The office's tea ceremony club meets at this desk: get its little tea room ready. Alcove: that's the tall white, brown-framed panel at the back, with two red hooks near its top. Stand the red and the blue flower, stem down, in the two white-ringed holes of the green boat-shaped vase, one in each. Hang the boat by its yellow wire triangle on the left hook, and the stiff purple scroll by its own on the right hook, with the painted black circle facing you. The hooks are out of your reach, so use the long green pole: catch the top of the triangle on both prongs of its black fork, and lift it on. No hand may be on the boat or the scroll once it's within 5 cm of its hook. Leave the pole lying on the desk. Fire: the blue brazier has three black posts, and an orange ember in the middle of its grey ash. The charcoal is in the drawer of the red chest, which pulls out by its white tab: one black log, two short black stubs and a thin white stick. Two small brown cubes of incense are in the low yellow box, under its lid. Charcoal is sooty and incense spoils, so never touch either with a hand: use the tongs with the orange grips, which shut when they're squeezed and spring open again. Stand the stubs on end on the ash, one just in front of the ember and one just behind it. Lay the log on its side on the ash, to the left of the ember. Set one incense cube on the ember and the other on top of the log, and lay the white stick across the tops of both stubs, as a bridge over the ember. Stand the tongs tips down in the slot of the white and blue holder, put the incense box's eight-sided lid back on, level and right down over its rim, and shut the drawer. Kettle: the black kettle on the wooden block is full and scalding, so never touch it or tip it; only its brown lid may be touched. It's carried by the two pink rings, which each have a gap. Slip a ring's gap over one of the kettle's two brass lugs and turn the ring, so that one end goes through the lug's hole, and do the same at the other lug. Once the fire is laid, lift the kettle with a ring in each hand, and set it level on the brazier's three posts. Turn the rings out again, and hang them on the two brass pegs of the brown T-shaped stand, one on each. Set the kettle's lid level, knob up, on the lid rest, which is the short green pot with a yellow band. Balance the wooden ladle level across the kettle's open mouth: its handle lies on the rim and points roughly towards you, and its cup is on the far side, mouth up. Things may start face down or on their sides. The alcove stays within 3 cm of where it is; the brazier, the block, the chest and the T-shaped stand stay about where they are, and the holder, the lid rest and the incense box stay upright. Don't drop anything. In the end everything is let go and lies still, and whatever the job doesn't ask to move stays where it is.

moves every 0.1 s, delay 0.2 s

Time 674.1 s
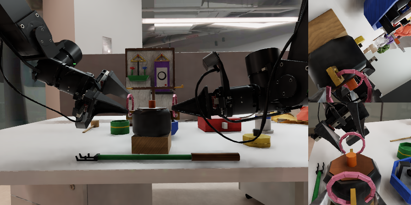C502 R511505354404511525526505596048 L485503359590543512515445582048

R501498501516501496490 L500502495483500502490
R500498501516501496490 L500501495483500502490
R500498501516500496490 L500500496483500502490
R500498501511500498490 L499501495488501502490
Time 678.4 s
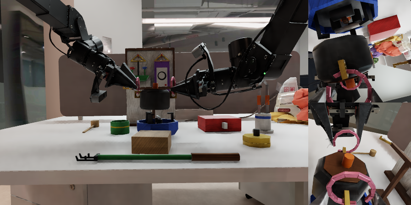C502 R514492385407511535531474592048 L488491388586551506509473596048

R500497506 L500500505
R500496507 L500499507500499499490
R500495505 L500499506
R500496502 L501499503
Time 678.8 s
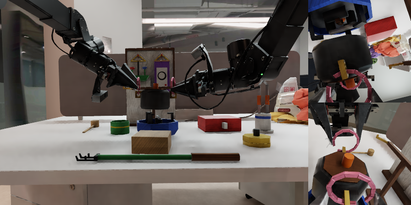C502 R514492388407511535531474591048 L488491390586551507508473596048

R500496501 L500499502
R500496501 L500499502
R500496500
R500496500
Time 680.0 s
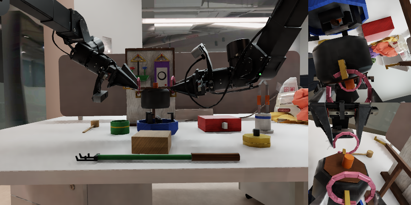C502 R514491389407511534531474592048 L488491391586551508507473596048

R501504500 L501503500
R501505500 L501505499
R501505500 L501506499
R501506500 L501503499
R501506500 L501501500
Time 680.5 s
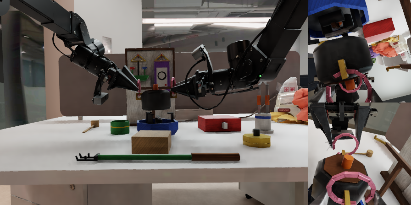C502 R514492389407510534531474591048 L488493391586551507507474596048

R500506499 L501501499
R500506499 L501499499
R500506499 L500500499
R500507499 L500502500
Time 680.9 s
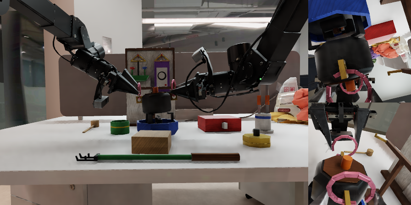C502 R514493389407510534530473591048 L488495392586550507508474596048

R500507499 L499502500
R500505499 L499502499
R500504499 L499503499
R499504499 L499502499
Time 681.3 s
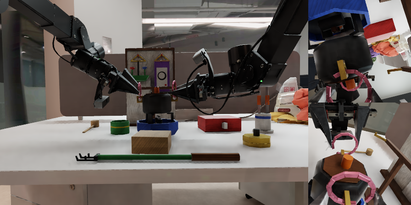C502 R515494389407510534531472591048 L488494392587549507508473596048

R499504499
R499505499
R499504500
R499503500 L499502500
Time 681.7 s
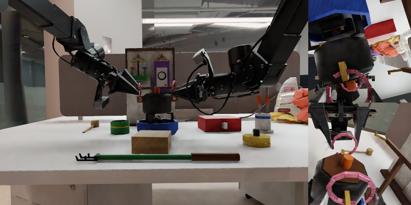C502 R515495389407510534531473591048 L488495391587549507508473596048

L499502500
hold
hold
hold
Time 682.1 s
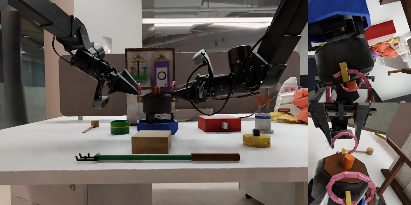C502 R515495389407510534531473591048 L488495391586550507507473596048

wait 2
R501501500494500501490 L500500501506499499490
R501501501489499502490 L501500501511499499490
R501500501486498503490 L502498504516498499490
R501499500486498504490 L501498506517498499490
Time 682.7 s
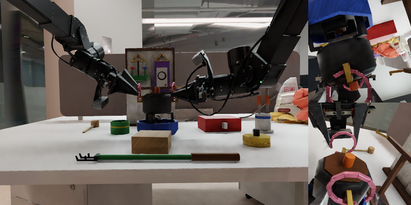C502 R514496389407511534531477592048 L488495390586550509507470595048

R501500499485499505490 L501497506518499499490
R501500499485499505490 L500497505517500499490
R501499499485499505490 L500498505518500499490
R501498499485499505490 L500498505518500499490
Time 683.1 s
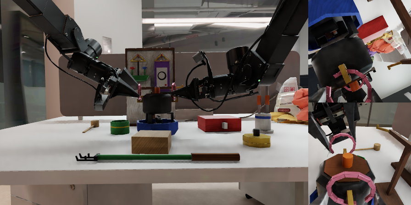C502 R514496389406512531531496595048 L488495391587546519505453588048

R501498499486499504490 L501497505517500500490
R501498499488500504490 L500497505515499500490
R501499499489500504490 L500497504514500499490
R501499499489499504490 L500497504514500499490
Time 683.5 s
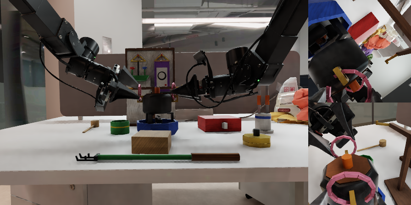C502 R514496389405512529530514594048 L489496391587541527505438578048

R501499499489499504490 L500497503514500499490
R501498499489499503490 L500497503514500500490
R500498499489499503490 L500497504514500500490
R500498499489499504490 L500498504514500500490
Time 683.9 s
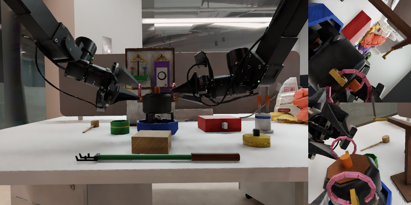C502 R514496389405512528530529591048 L489496391587536533504427569048

R501498499489499504490 L500498503514499500490
R501497500490500504490 L499497503515499500490
R501496500493500503490 L499497503512499500490
R501497500495499502490 L499497503509500499490
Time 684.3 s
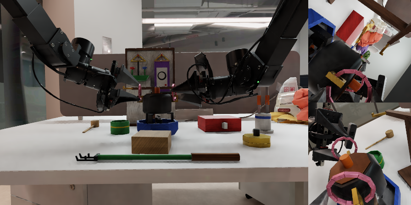C502 R514496389404511526528544585048 L489496391588531537504418557048

R501497500 L500496503506500499490
R501498500 L500497502504500500490
R501495500 L500495501
R501491500 L500493501
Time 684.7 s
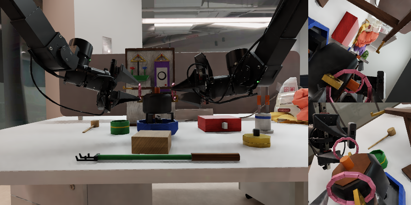C502 R514496389404511525527550583048 L489495392587527540503414551048

R501489500 L500490501
R501486500 L500490501
R501479500 L500485501
R502475500 L500481501
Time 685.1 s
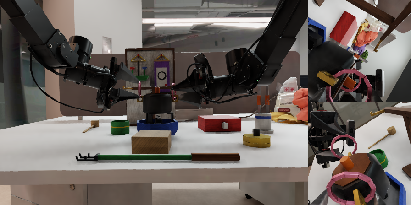C502 R514496389404511525527551582048 L489493392587527540504414550048

R502480499 L500486501
R501489499 L500494501
R501494499
R501494500
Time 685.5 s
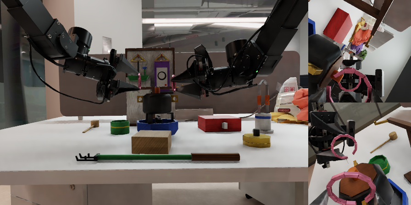C502 R514490389404511525527550582048 L488488392587527541503413550048

R501494500
R501494500
R501495499
R501496499
